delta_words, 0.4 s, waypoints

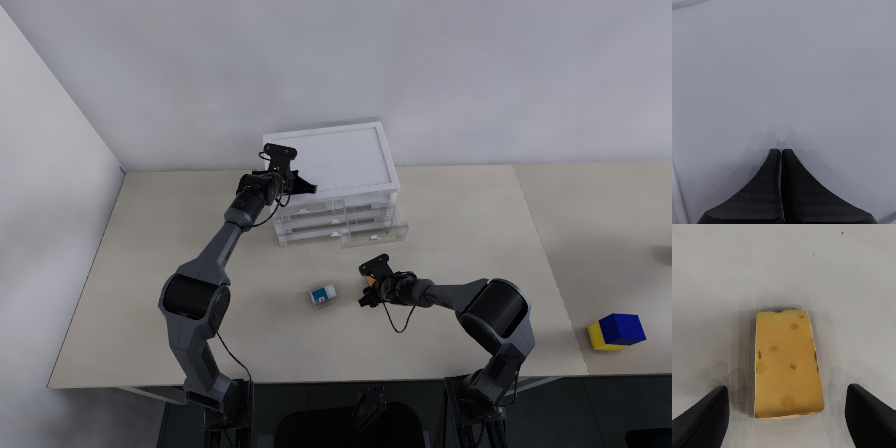R 119 988 387, -9 92 38, 89 -10 44, 65. L -118 774 608, 21 70 68, 96 0 -30, 0. Camera 1018, -1 85 52, 100 1 0

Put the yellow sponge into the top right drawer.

R left 5 down 9 away 11 tipaway 1 tipleft 1 open 1 L down 7 near 1 tipnear 1 tipleft 1
